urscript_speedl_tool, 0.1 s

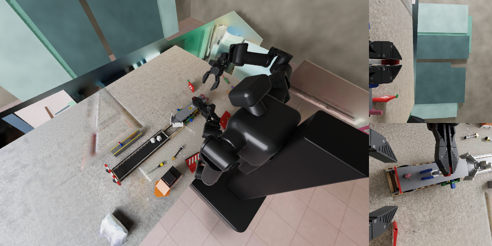R 169 819 831, -42 87 -27, -54 0 84, 89. L 64 827 715, -63 0 78, 78 0 63, 10. Camera 996, -1 85 52, 100 1 0

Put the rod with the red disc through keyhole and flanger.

speedl(in_tool([0.000, 0.000, 0.000, 0.00, 0.00, 0.00]), a=5) # right
rq_move(43) # right
speedl(in_tool([-0.001, -0.006, 0.003, 0.35, -0.02, 0.05]), a=5) # left
rq_move(255) # left
